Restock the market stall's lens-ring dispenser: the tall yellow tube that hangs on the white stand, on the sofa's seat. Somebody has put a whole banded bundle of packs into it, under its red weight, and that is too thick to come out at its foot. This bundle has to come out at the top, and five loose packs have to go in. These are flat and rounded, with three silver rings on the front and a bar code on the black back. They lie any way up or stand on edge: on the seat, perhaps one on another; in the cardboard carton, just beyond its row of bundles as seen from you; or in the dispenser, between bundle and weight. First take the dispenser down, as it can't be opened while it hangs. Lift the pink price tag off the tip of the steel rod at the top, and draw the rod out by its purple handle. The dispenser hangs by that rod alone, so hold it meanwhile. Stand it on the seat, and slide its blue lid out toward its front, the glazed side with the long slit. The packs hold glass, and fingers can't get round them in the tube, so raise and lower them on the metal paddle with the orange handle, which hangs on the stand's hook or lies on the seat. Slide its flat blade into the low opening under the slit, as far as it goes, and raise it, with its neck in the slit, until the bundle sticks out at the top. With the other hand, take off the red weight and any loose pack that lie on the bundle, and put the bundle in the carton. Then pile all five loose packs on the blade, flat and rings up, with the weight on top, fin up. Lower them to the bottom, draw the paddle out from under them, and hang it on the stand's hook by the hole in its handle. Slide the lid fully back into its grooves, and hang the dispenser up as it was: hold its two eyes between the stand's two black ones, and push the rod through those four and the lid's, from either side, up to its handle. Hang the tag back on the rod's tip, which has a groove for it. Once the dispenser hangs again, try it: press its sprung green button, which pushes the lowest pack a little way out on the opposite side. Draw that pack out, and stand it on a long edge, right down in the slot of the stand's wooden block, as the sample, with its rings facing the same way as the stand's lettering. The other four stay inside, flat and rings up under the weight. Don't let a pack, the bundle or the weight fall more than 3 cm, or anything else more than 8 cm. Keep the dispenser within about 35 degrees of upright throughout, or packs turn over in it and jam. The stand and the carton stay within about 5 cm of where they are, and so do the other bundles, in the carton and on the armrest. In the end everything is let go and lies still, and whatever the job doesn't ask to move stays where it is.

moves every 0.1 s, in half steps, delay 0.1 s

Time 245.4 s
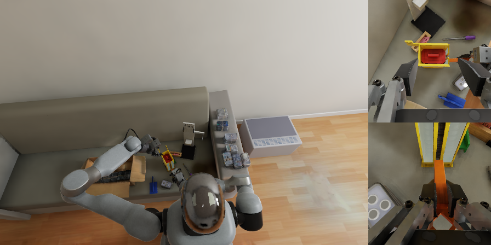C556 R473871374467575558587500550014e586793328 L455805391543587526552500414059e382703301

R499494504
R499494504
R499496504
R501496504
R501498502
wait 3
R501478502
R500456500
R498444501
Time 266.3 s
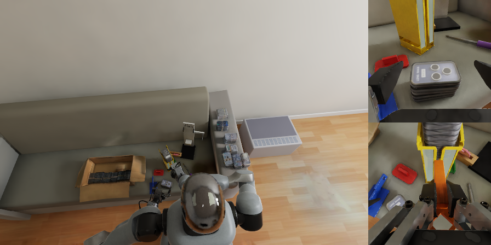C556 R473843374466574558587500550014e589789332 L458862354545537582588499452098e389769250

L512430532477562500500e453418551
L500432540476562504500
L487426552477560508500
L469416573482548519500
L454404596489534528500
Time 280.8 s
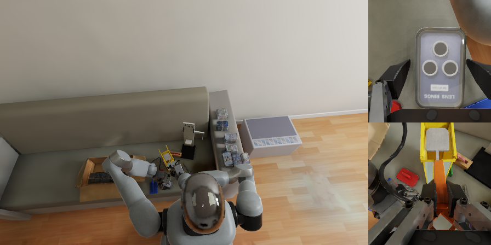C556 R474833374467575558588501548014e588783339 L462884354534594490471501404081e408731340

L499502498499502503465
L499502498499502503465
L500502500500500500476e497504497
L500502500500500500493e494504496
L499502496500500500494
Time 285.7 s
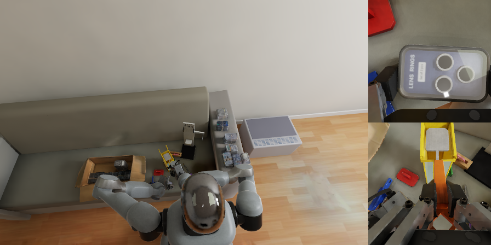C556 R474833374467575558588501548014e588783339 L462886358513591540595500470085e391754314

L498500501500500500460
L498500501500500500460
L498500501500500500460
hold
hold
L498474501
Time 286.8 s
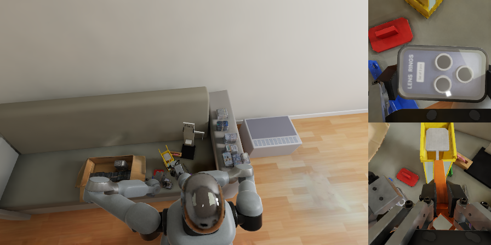C556 R474833374467575558588501548014e588783339 L456869362520589541592498460085e383741306

L440422556507534495490e466442429
L450416563503536501490
L472400576501540504490
L477402570496542508490
L484400572496542508490
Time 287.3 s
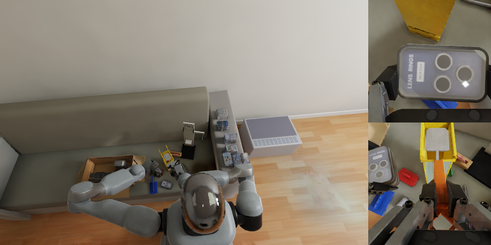C556 R474833374467575558588501548014e588783339 L446847375534589529570496429085e378727297

L484400572496542508490
L503406561502534506490
L519414553508524505490
L522454524505514502490
L510484511
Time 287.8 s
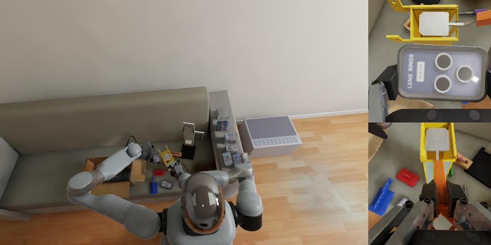C556 R474833374467575558588501548014e588783339 L448826388537591520549500413085e380718303

hold
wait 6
L488526472500518500490
L473552444500534500490
L473572431498536501490
L489572436500536500490
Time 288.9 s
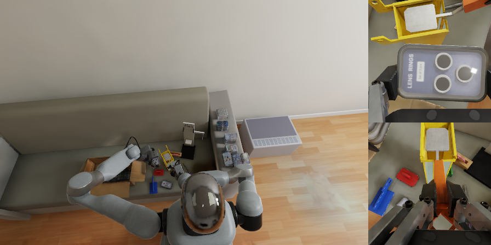C556 R474833374467575558588501548014e588783339 L445835379540591513529501404085e380719303

L507572438498536501490
L514574440498536501490
L517572441500536500490e510532526
L515574441498536501490e511536526
L526570450497532499490
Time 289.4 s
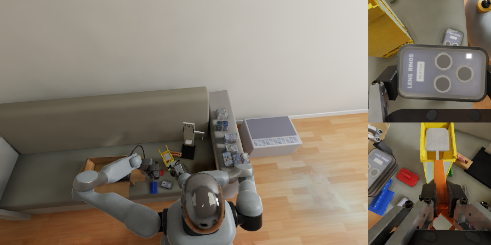C556 R474833374467575558588501548014e588783339 L449855362542591498494500400085e383725309

L534568460500530500490
L540566469500524500490
L545562473498518501490
L545560484500514500490
L544558486500512500490
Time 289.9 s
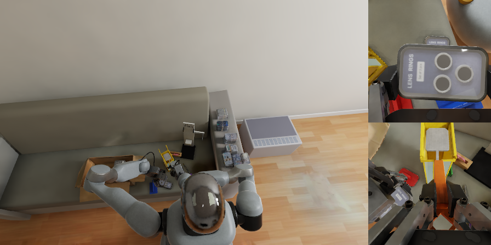C556 R474833374467575558588501548014e588783339 L460871354541590489473500404085e389734320

L523552494500506500490
L507546502e514538510
L496542506e509534501
L499536504
L500526506
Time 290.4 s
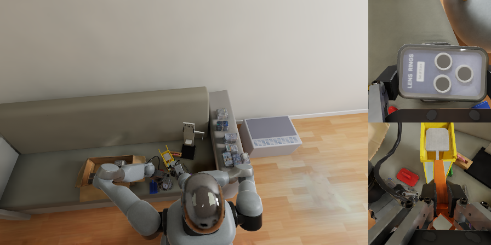C556 R474833374467575558588501548014e588783339 L464883352541590487470500405085e394742325

L498518507
L498508507
L500500506
L500500506
L500500506
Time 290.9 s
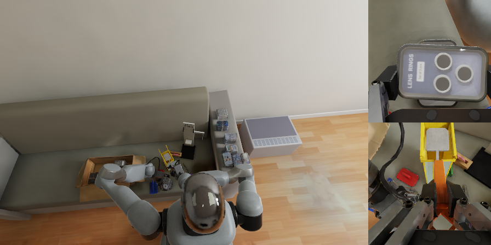C556 R474833374467575558588501548014e588783339 L463885353541590487470500405085e395744325

L500498506
L499498504
L501500504
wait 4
L500500500500500500515
L500500500500500500515
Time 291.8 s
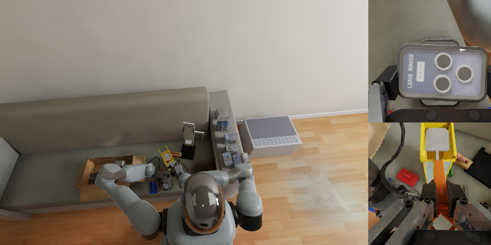C556 R474833374467575558588501548014e588783339 L463885353541590488470500405085e395744325

L500500500500500500513
hold
hold
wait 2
L498464501
L496430499
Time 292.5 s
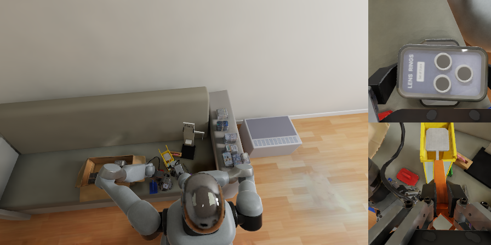C556 R474833374467575558588501548014e588783339 L463883353540591487470500405098e394742323

L494422500500486500500
L495434493500470500500
L495458487501448496496
L498478488500430494500
L492492477499426496493e457520405
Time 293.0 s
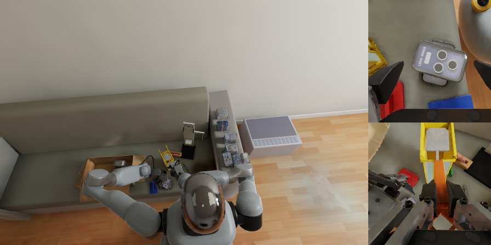C556 R474833374467575558588501548014e588783339 L459870355542590505509501400096e384736310

L496488478501428496495e465522409
L501488480500426494500
L505492483499426496500
L509498484496428499500
L515500484494428500500
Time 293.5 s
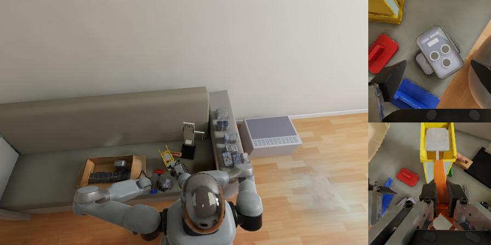C556 R474833374467575558588501548014e588783339 L456869353529590532572501431091e379742295

L519500487496428499490
L521500488496428499490
L516500490496460499493e513542502
L513496495499494498500e503518490
hold
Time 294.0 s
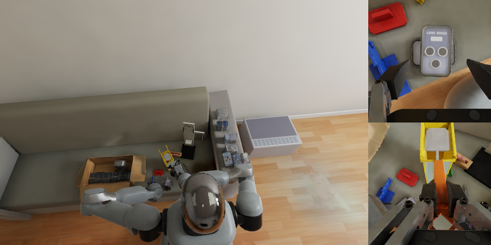C556 R474833374467575558588501548014e588783339 L459869351512591539595500470081e381751296

hold
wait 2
L505514519502500499493
L511530543504502499493
L509536543503500501495
L500536530
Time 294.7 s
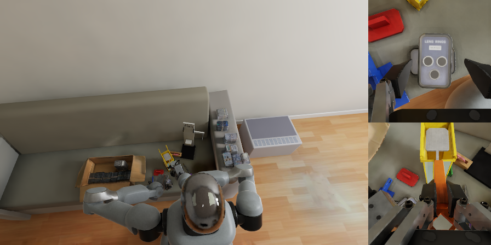C556 R474833374467575558588501548014e588783339 L461874356513591540595500469075e383754298

L501534519
L499532515
L500518511
L499506504
L501502502502500499470
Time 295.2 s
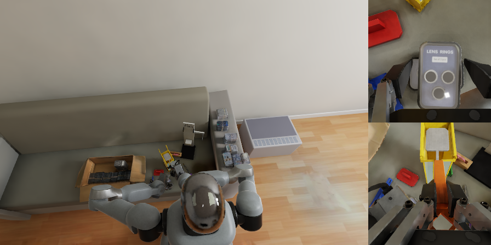C556 R474833374467575558588501548014e588783339 L461879359512591540595501469075e386758302

L501502502502500499470
L500502500500500500480
L497502499500500500493
L498502501500500500493
L500502500500500500493
L499502498500500500517
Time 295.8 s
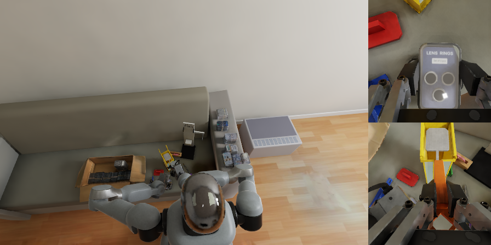C556 R474833374467575558588501548014e588783339 L462879360513590541595500469052e386758301

L497502499500500500517
L500500500500500500513
hold
hold
hold
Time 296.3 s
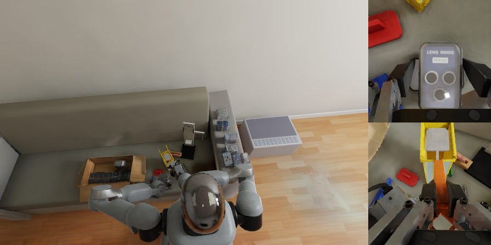C556 R474833374467575558588501548014e588783339 L461879359513591541595501469068e386758302

hold
L496498482489500504500
L489498464479500506500
L491494465477500506500
L487496464477500508500
L496496482489502504500
L504496499
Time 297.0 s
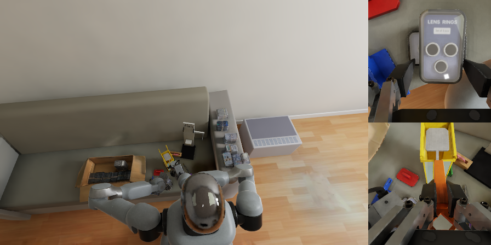C556 R474833374467575558588501548014e588783339 L458880350507597523595501469068e386756303

L503496501499500498460
L503498501499500498460
L501498502500500500460
L501498502500500500460
L501498502500500500460
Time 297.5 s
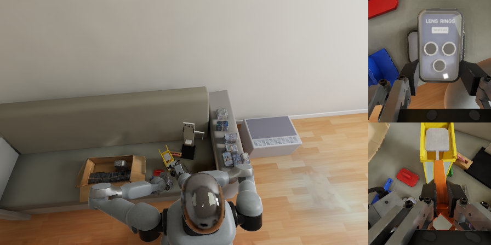C556 R474833374467575558588501548014e588783339 L458880350507597523595500469052e386756303

L501498502500500500460
L502492499
L502486499
L500490500
L498496501
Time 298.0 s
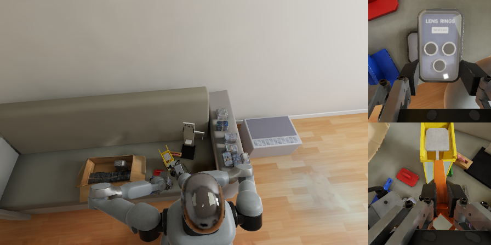C556 R474833374467575558588501548014e588783339 L459878350507597523595500469052e385755303

hold
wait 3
L495500504500526500490
L491500505500550500490
L481504507501556502490
L482506504500558500490
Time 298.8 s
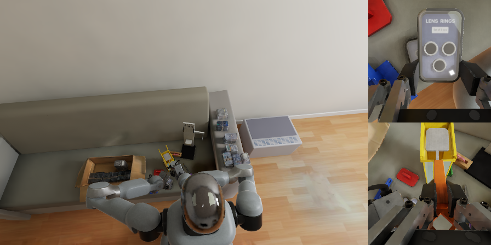C556 R474833374467575558588501548014e588783339 L459877351515597520581500442052e385750305

L481504505498558501490e502452533
L479504508499556503490e508452544
L485502512501558502490
L486504509501558502490
L487506511501558502490
